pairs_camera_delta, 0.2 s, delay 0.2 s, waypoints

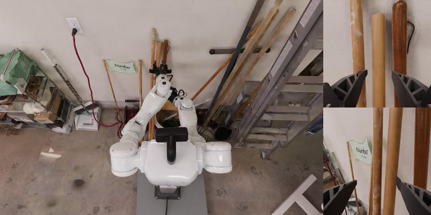R -4 -140 1447, -69 -57 44, 71 -45 53, 63. L -15 -310 1333, -9 -80 60, 99 0 15, 43. Camera 2014, -1 -46 -89

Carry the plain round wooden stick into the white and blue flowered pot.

R: position x=+0 y=+0 z=+0 rotation rx=-0.1 ry=+0.0 rz=-0.1 grip=-1 | L: position x=-2 y=-10 z=+7 rotation rx=-0.2 ry=-0.1 rz=+0.1 grip=-1
